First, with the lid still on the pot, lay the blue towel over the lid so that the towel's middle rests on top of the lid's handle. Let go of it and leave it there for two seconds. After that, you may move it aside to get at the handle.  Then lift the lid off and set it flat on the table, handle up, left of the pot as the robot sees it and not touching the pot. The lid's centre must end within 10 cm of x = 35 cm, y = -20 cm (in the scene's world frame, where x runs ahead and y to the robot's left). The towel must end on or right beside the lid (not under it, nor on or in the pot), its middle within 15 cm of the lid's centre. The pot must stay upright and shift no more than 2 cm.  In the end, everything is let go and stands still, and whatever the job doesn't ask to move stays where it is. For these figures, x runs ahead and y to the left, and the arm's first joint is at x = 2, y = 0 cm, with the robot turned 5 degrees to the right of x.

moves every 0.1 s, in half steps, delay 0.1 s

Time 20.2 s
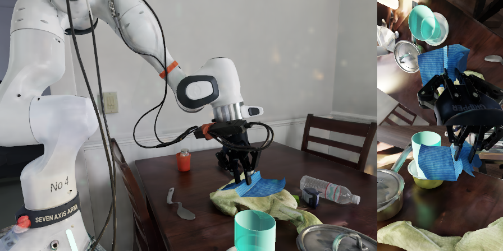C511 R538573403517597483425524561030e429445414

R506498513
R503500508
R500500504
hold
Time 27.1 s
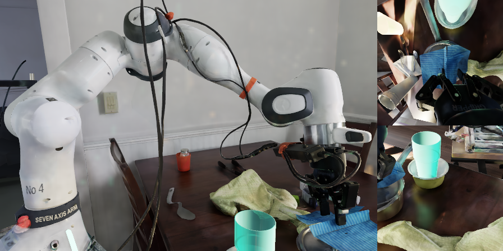C511 R582583370504597476483524596044e473476420

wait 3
R500494502
R500486504
R500486504
R500488502
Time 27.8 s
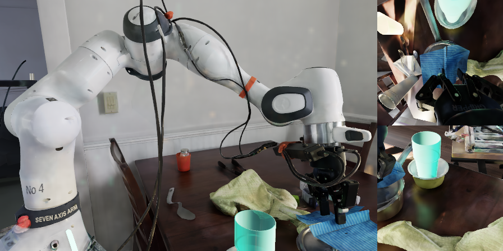C511 R582582371504597476483524596044e473475420

R498494500
R496498498
R496500498
hold
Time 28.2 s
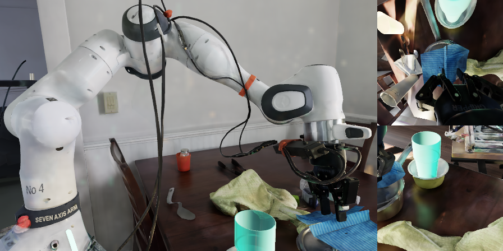C511 R582581371505597476483524596044e472475420

hold
hold
R498490504
R499480506
R499474508500500502505
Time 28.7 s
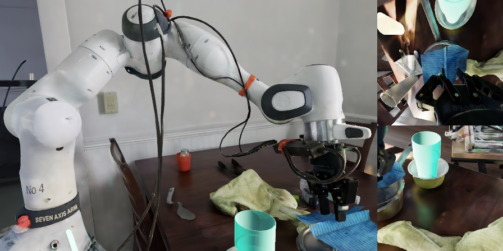C511 R582580371504597476483524595044e472474420

R501472510500500500505
R501480508
R503488506
R500496502
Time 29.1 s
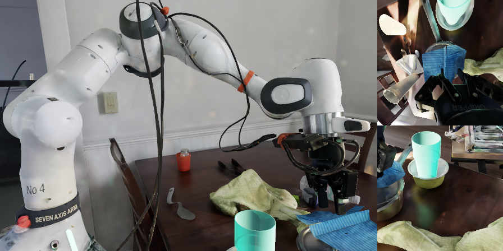C511 R581577372504597476482524595049e471473420

hold
hold
hold
hold
hold
